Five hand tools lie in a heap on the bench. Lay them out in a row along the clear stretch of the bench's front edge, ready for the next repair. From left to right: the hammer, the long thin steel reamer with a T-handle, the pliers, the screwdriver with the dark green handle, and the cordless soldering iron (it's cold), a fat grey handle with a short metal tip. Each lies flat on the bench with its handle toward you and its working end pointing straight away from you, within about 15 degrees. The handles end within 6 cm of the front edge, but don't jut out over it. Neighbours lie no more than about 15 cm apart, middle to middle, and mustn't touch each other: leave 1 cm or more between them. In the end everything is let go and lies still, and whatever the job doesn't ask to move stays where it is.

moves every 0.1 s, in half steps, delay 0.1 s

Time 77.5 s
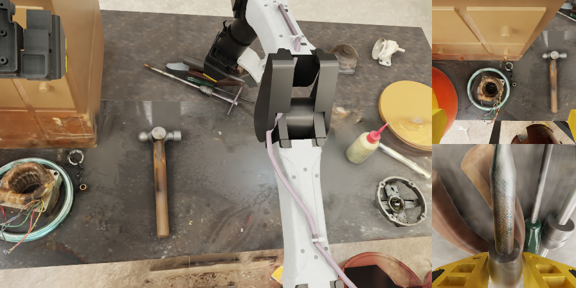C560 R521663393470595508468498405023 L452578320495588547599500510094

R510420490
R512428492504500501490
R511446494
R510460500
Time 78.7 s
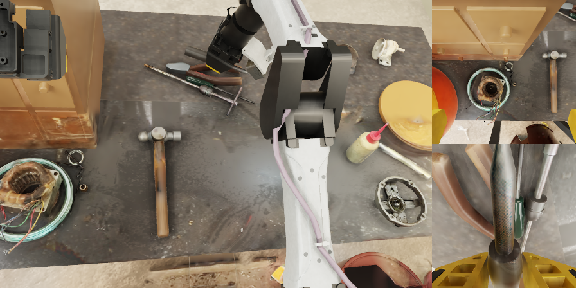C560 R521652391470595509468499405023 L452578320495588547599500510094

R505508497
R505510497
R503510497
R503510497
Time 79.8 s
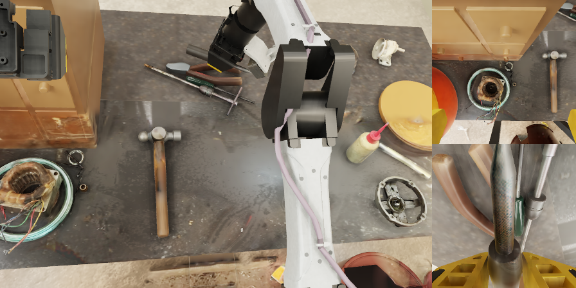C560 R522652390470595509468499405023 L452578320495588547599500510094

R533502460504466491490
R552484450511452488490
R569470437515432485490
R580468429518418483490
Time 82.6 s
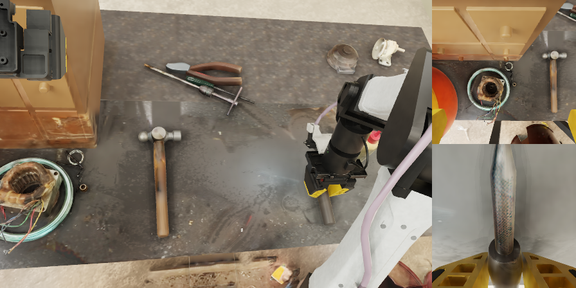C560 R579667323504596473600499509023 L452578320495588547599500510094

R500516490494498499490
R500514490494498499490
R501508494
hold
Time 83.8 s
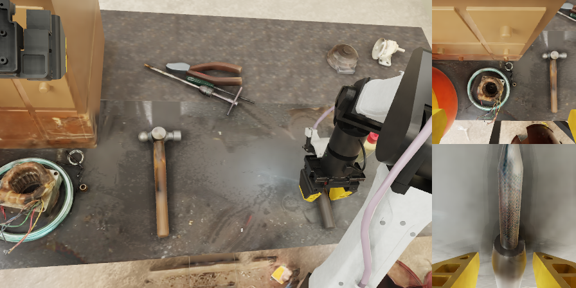C560 R579669322505595470600498510041 L452578320495588547599500510094

hold
R502494509504500499500
R503486517506500499500
R502464531511498498500
R500446549515494497500
R478428563519482498500
R453416576522470501500
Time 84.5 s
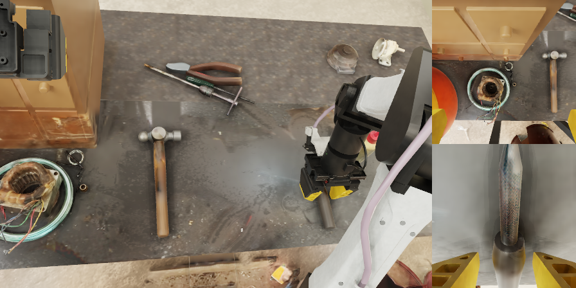C560 R578668323505595470599498511041 L452578320495588547599500510094

R420424587525454507500
R400440595528444512500
R385454610534436513500
R378458623542434513500
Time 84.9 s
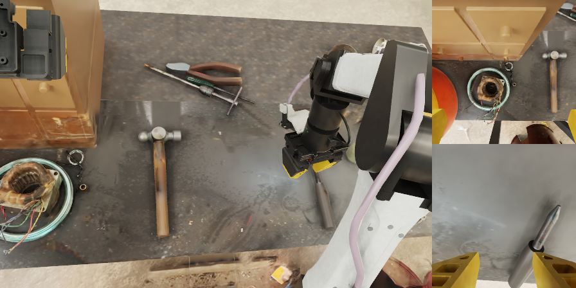C560 R566661333510597479594498535041 L452578320495588547599500510094

R379456638547432510500
R379456638545430508500
R380460632543430501500
R380468622538430496500
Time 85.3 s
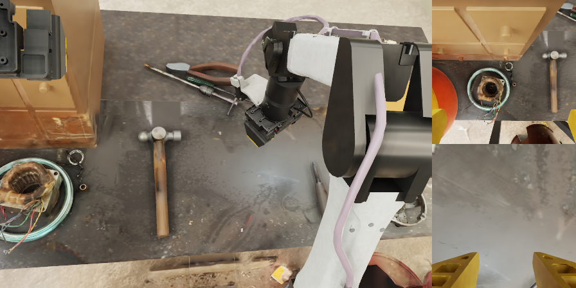C560 R547657353510599506575489565041 L452578320495588547599500510094

R393478602529436490500
R407480593525440487500
R433478576521456488500
R453478559519468490500
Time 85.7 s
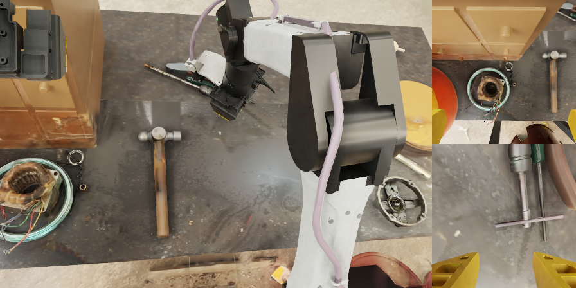C560 R529655368508597523549476584041 L452578320495588547599500510094

R473478539514480493500
R486480528509490496500
R490482520506494499500
R490482520506496501500
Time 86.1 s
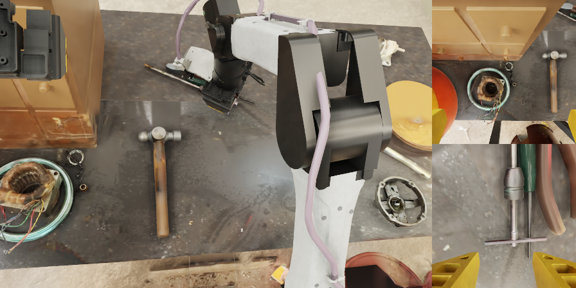C560 R526655372509596528539471587041 L452578320495588547599500510094

R488484518506496501500
R488484518506498501500
R491486512
R492492507
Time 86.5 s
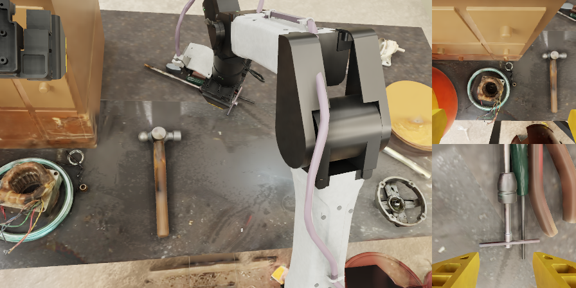C560 R526653374509595530538469587041 L452578320495588547599500510094

R496496501
hold
hold
hold
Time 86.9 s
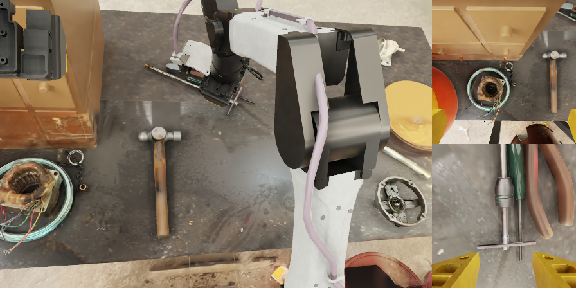C560 R525653375509595531538468587041 L452578320495588547599500510094

hold
R500508502
R501516506
R499536512
R500552518
R501564523500498500500
R505566524
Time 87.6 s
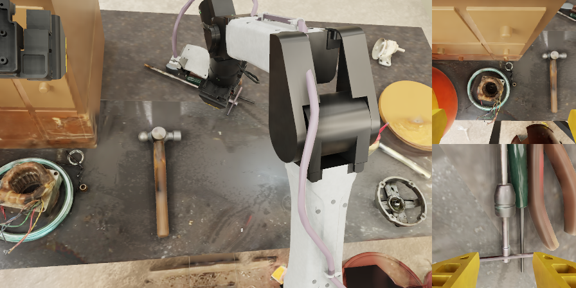C560 R524659377509595531538468587041 L452578320495588547599500510094

R508554522
R508542518
R507524516
R505516513
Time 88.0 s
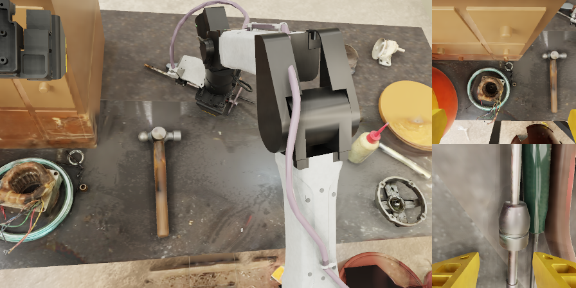C560 R524668379509595530536469588041 L452578320495588547599500510094

R506510509
R509510506
R510510502
R510510502
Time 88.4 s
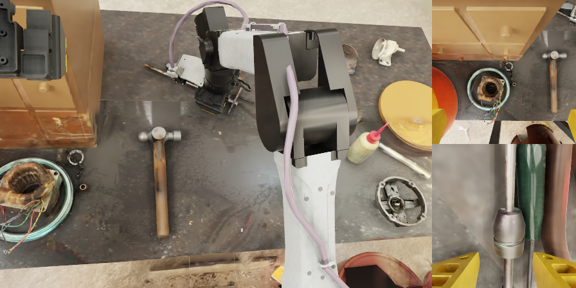C560 R523668380509595531536468588041 L452578320495588547599500510094

R510510502
R510510502
R510510500
R511510498
R509510496
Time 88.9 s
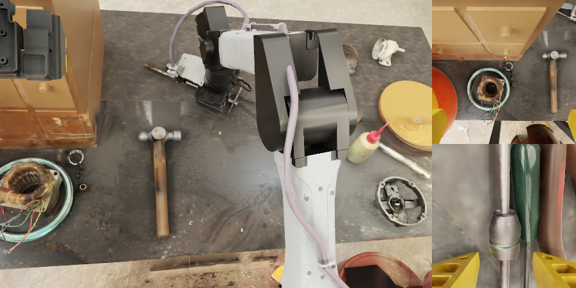C560 R523668381508594532536467587041 L452578320495588547599500510094

R507510495
R507510495
R507510495
R507510495
R505510495
R506510493
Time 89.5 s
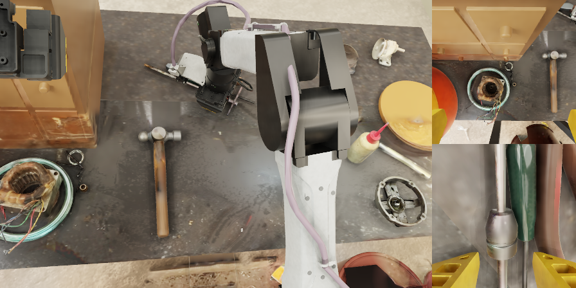C560 R524668381508594532536467587041 L452578320495588547599500510094

R506510493
R504510493498500500460
R504510493498500500460
R502504492498500500483
R497500493498500500494
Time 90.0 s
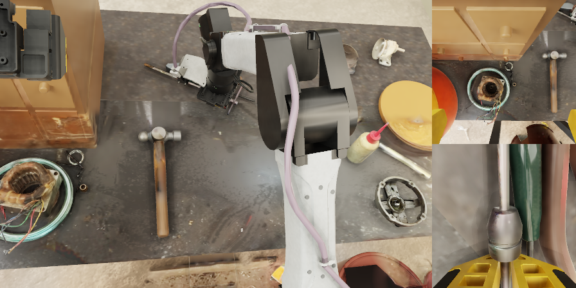C560 R525670381508595532536468587006 L452578320495588547599500510094

R497498493498500500494
R499498494498500500494
R497494495
R497488497502500500494
R496474501
R495460503504500501494
R493438503506500501494
R493416505510500502494
R492404500510500502494
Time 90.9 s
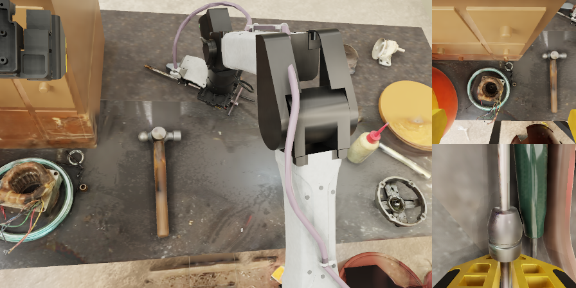C560 R525669379509595529536470588006 L452578320495588547599500510094

R492394500510500502494
R488394508514500503494
R487402514516500503494
R486418516516500503494
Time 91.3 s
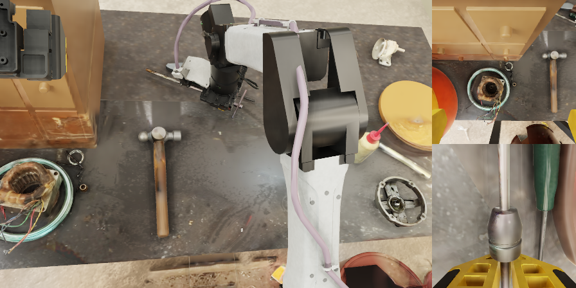C560 R526664375510596525536473590006 L452578320495588547599500510094

R488430516514500503494
R488436520516500503494
R488434520516500503494
R487434522516500503494
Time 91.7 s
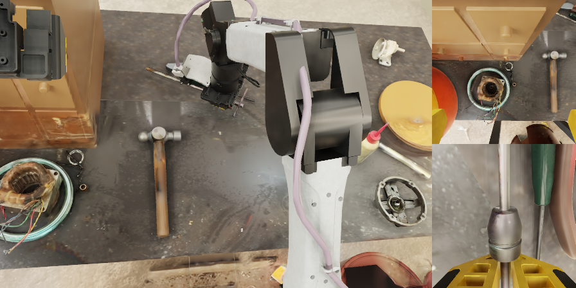C560 R526663375510597524536474590006 L452578320495588547599500510094

R487434524516500503494
R489438522516502503494
R492452519514502503494
R493472515508500502494
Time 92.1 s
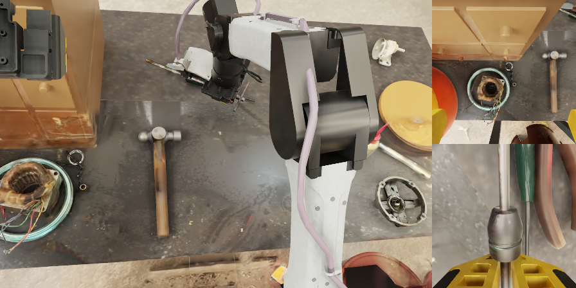C560 R526657376509595528537470588006 L452578320495588547599500510094

R492490509
R492498507
R493498505
R495498505
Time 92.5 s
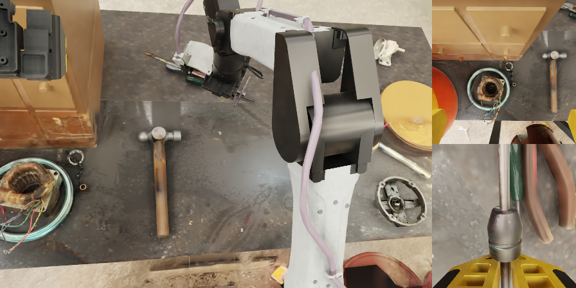C560 R526655377509595530537469588006 L452578320495588547599500510094

R497500503
R499502504
R500504502
R500506498
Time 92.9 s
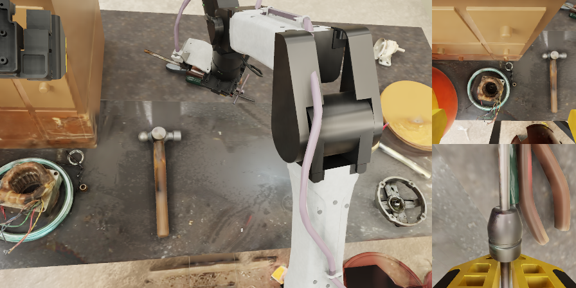C560 R525654378508595531537468587006 L452578320495588547599500510094

R501508496
R501508496
R501508496
R499508484497506503494
R500508471495512505494
R498510432492528510494
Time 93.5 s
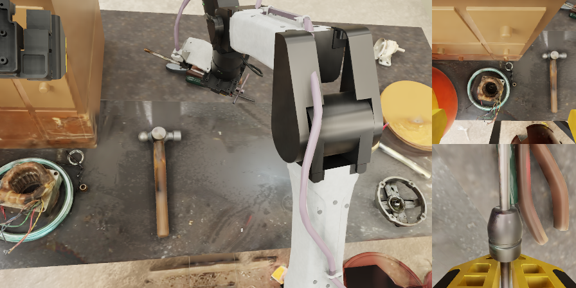C560 R525654378508595531538468587006 L452578320495588547599500510094

R495510397488542516494
R491500367487560522494
R487488358489572524494
R486488352488580526494
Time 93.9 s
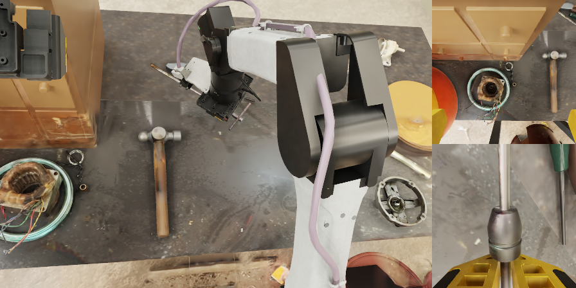C560 R525657361510597521556477580006 L452578320495588547599500510094

R486494346486584526494
R487502338483588523494
R489506332479588520494
R490514345480584518494
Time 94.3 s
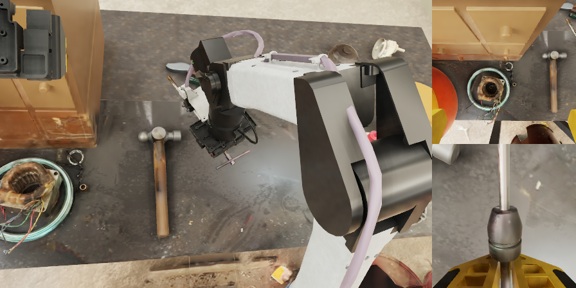C560 R523655337507599512584487553006 L452578320495588547599500510094

R493520358481580514494
R495538389483566511494
R498552414486552507494
R499560447491534506494
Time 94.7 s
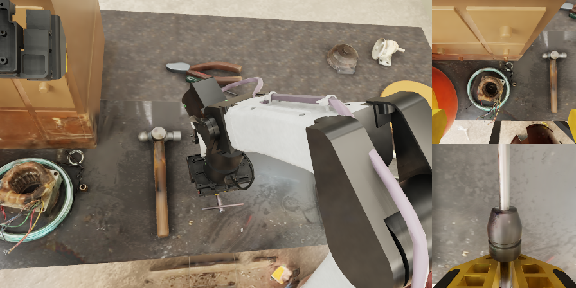C560 R521658318504600503598495522006 L452578320495588547599500510094

R504564460491520502494
R507558467490510500494
R512552462488506498494
R511538466490504498494
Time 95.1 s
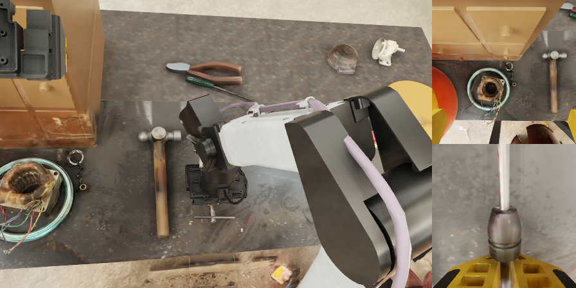C560 R520665316502600504599498511006 L452578320495588547599500510094

R511530470490502500494
R511524470490500498494
R511522468490500498494
R513520470490500498494
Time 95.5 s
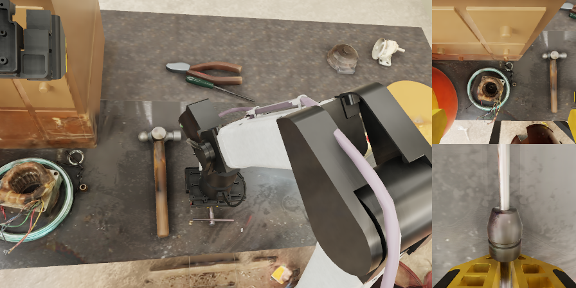C560 R520667316502600503599498510006 L452578320495588547599500510094

R513520470490500498494
R513520470490500498494
R509516475492500498494
R505510487
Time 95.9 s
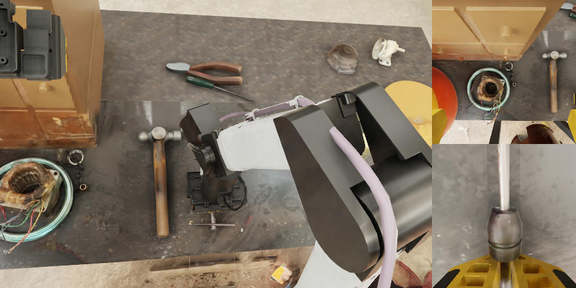C560 R521668313503600501599497510006 L452578320495588547599500510094

R501504496
hold
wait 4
R500500500500500500518
R500500500500500500518
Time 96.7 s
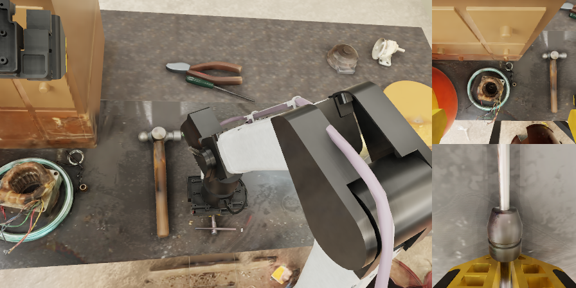C560 R522669312503600499599498510008 L452578320495588547599500510094

R500500500500500500513
hold
hold
hold
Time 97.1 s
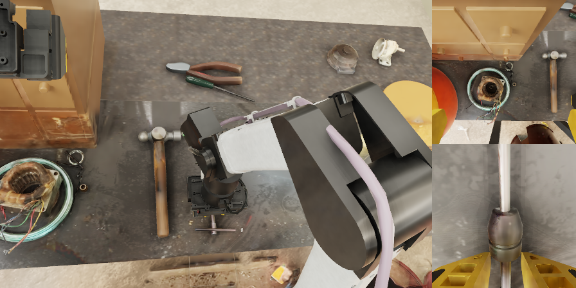C560 R522669312502600499599498510023 L452578320495588547599500510094

R496490507503500503500
R493480515507500506500
R489458532511496506500
R483436552517490508500
R486424583517472508500
R493422609515456505500
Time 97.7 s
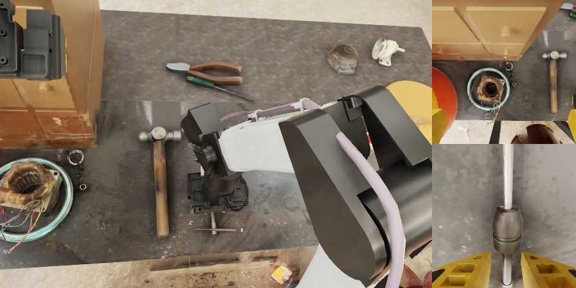C560 R521666314501600501599498513023 L452578320495588547599500510094

R509436633512436501507
R518456639507418497507
R520474645504406493507
R519478651504400493500
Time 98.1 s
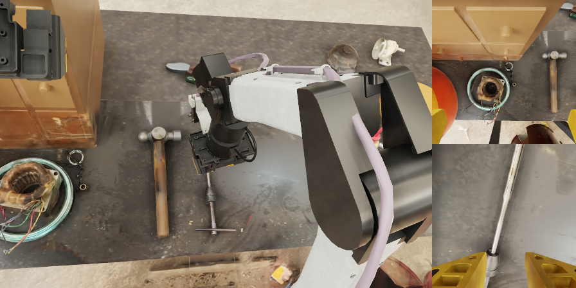C560 R522657334500600504592498539030 L452578320495588547599500510094

R518476657507396495506
R520474656507394495505
R522474656507394495506
R519476661509394496500
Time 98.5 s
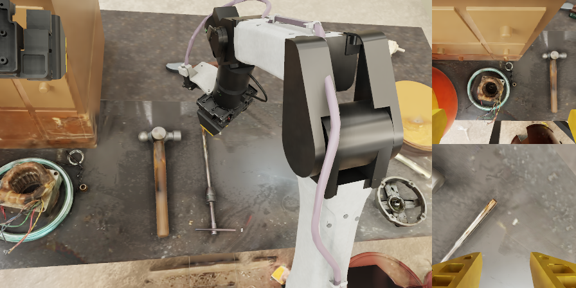C560 R524655357501600503563497577038 L452578320495588547599500510094

R517478651511402496505
R518480637511410496500
R516482599509430498500
R513486574509448498500
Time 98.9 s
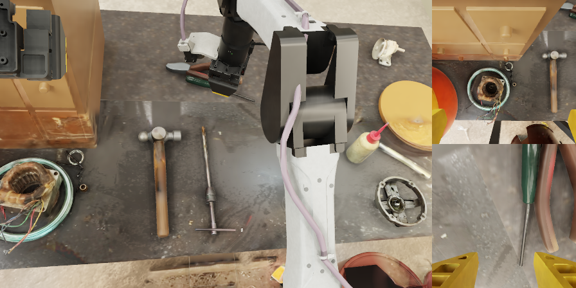C560 R526653380501600506523494597043 L452578320495588547599500510094

R510490539504468499500
R507492524504480501500
R508494510502490500500
R509494508
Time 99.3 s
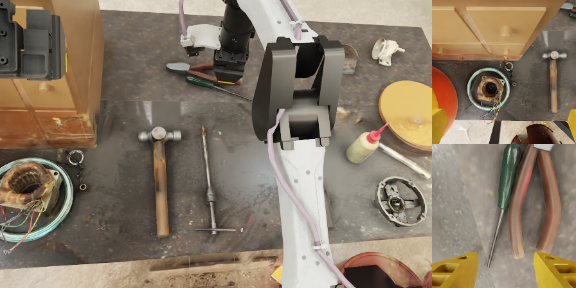C560 R526652386500600508506492599043 L452578320495588547599500510094

R509494506
R509494506
R509496506
R505498503
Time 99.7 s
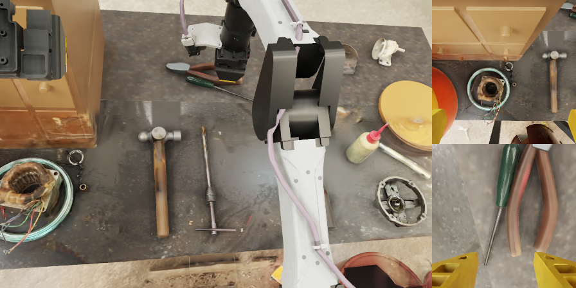C560 R527652387500600509504491600043 L452578320495588547599500510094

hold
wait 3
R498508502
R499516504
R499536506
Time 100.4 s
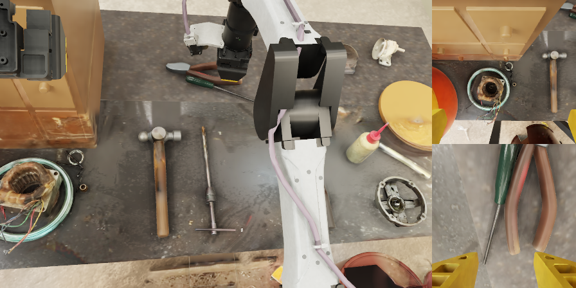C560 R528652387500600508504492600043 L452578320495588547599500510094

R500554508
R500566508
R502574502
R503570497494500499500
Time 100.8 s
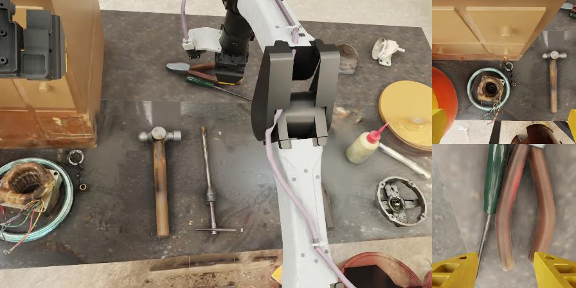C560 R527658390499599511504489599043 L452578320495588547599500510094

R504564493492500498500
R504548491494500499500
R503534495
R503518497
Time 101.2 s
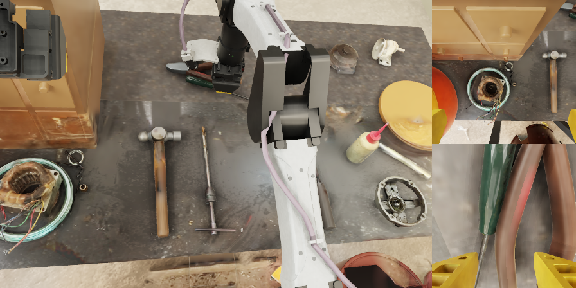C560 R527666390500600509504491600043 L452578320495588547599500510094

R504516491
R504516491
R504516491
R504516491
R504516491
R504514491
R504510493
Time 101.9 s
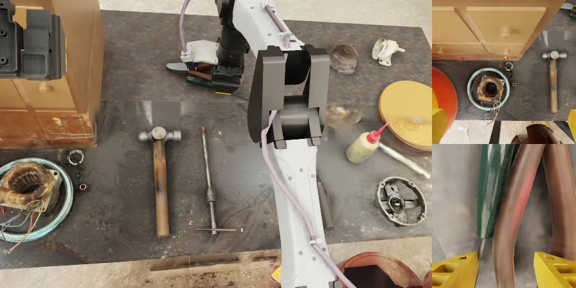C560 R527668390500600509504491600043 L452578320495588547599500510094

R503504497
R500500498
R500496502
R500494502
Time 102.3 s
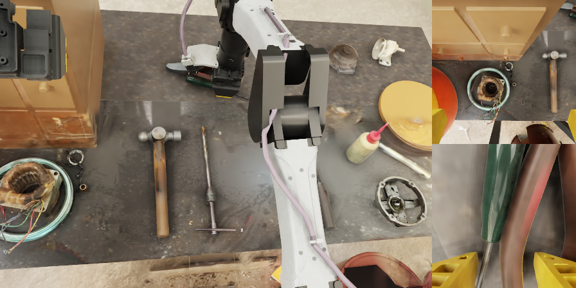C560 R528669389500600507504493600043 L452578320495588547599500510094

R500494502
R500494502
R500494502
R500494502
R500494502
R500494502
R500494502500500500460
R500494502500500500460
R499494504502500500480
R499494506502500500481
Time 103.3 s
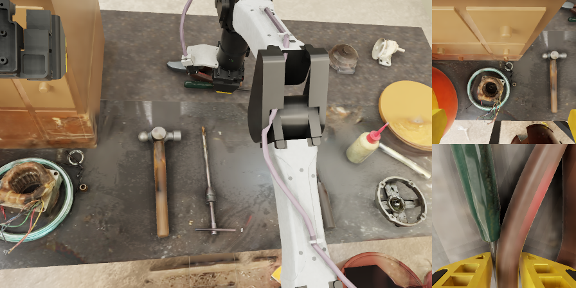C560 R528669389500600507504493600020 L452578320495588547599500510094

R499494504502500500481
R499490506
R498486510
R497472514506500501490
R498462520510500502490
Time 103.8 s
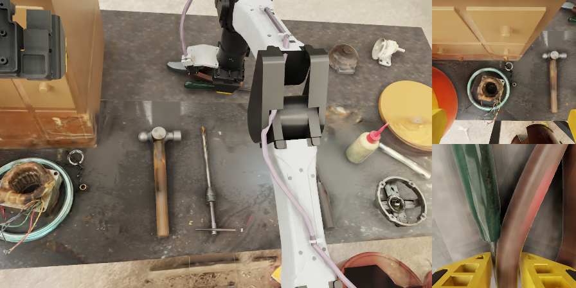C560 R528669388500600506504494600020 L452578320495588547599500510094

R499444516510500502490
R499424512512500502490
R498412508510500502490
R500400500510500502490
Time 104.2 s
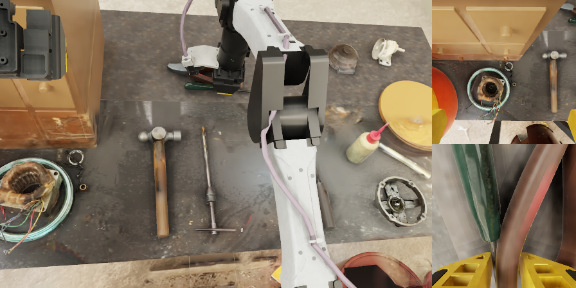C560 R528668387500600504504496600020 L452578320495588547599500510094

R501398504512500501490
R499404512516500501490
R500420510514500503490
R499440506510500502490
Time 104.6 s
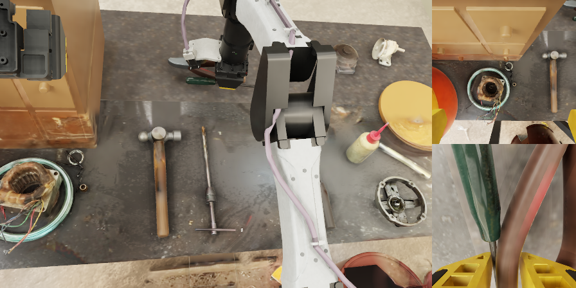C560 R528661386500600505504495600020 L452578320495588547599500510094

R499452504508500502490
R499454506508500502490
R499454506508500502490
R498452508508500502490
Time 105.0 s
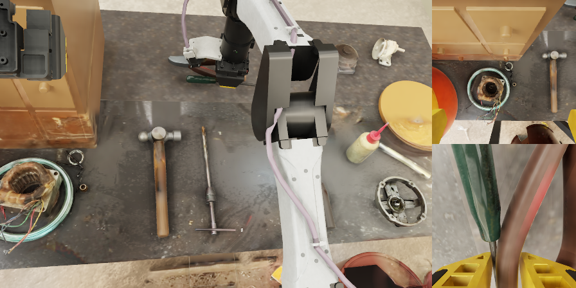C560 R528660386500600505504495600020 L452578320495588547599500510094

R498454508508500502490
R498462510508500502490
R498476510506500501490
R499492504
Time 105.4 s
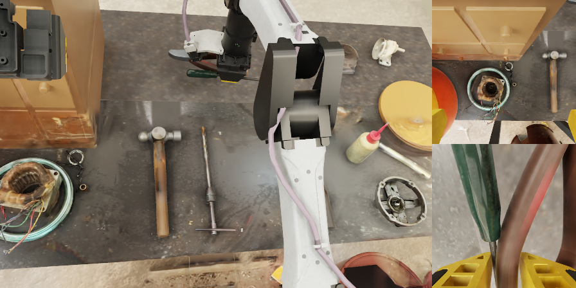C560 R528655386500600507504493600020 L452578320495588547599500510094

hold
R499502504
hold
R499502504
R499504504
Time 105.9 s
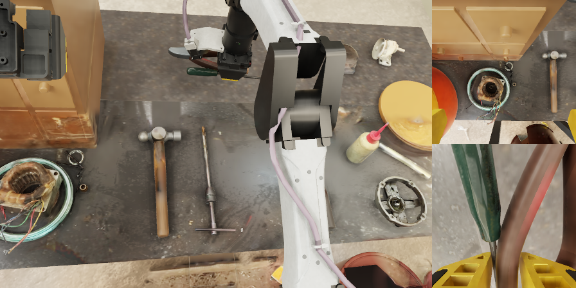C560 R528654386500600507504493600020 L452578320495588547599500510094

R500506502
R500506502
R500506502
R500506502
R500506502
R500508500
R500508498
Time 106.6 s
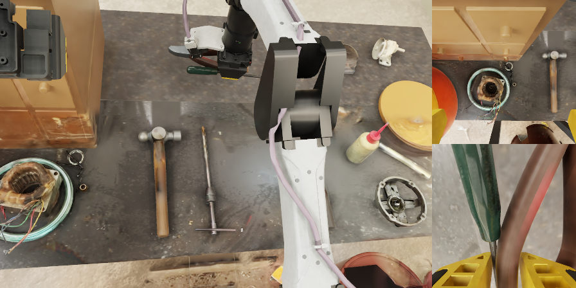C560 R528654387500600508504492600020 L452578320495588547599500510094

R500508498
R499512494
R500518490
R502532470
R505540448494500499490
R506530442
